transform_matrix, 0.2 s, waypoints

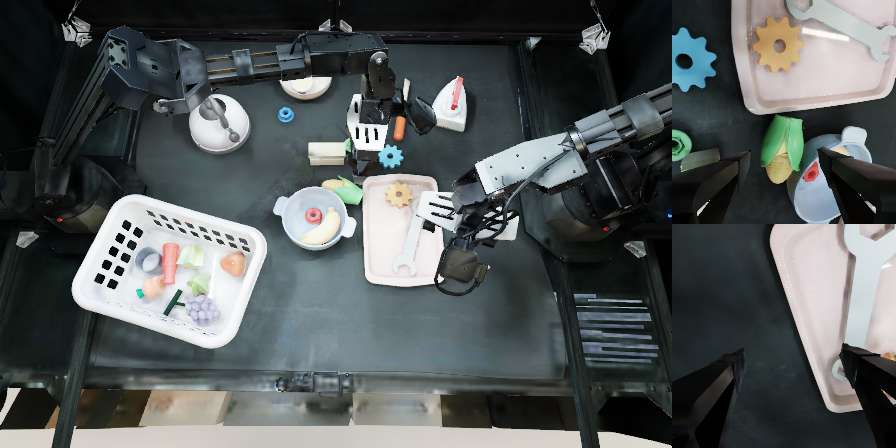R -67 -217 70, 0 -2 -100, 28 96 -1, 62. L 54 -48 83, -36 4 -93, -93 -2 36, 53. Camera -318 -13 784, 35 0 -94, 2 -100 0
right matrix: -0.959 0.282 0.001 -0.067 0.282 0.959 -0.016 -0.217 -0.006 -0.015 -1.000 0.070; gripper: 0.062
left matrix: 0.003 -0.932 -0.362 0.054 -0.999 -0.018 0.038 -0.048 -0.041 0.362 -0.931 0.083; gripper: 0.053

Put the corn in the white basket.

right matrix: -0.960 0.281 0.002 -0.066 0.281 0.960 -0.017 -0.216 -0.007 -0.015 -1.000 0.070; gripper: 0.063
left matrix: 0.000 -0.934 -0.356 0.049 -0.999 -0.016 0.041 -0.046 -0.044 0.356 -0.934 0.062; gripper: 0.055
